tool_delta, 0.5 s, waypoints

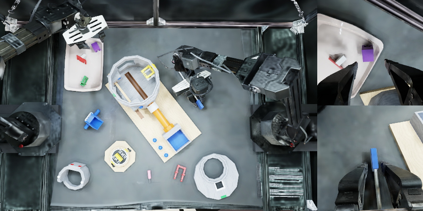R 175 828 98, 39 55 -74, -88 0 -47, 24. L -235 789 323, 1 100 3, 89 -2 46, 49. Camera 846, 2 99 10, 100 -2 0

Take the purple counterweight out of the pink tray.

R500500500500500500501 L495494525503499501501
